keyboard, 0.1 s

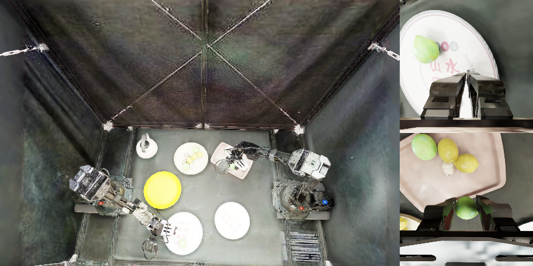R 179 1180 399, -9 99 -9, 60 -2 -80, 34. L -140 1235 65, 40 89 -22, -87 45 19, 0. Camera 1252, 0 89 45, 100 0 0

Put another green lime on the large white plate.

R> a9 r1 s11 k1 j1 x34 L> w1
